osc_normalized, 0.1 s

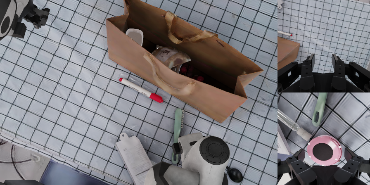R 291 -165 24, -22 0 -98, 62 -77 -14, 85. L 460 352 343, 0 0 -100, -21 98 0, 38. Camera 235 -37 1350, 17 8 -98, 41 -91 0

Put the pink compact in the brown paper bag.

[0.000, 0.000, 0.000, 0.000, 0.000, 0.000, -1.00, 0.000, 0.000, 0.000, 0.000, 0.000, 0.000, 0.10]
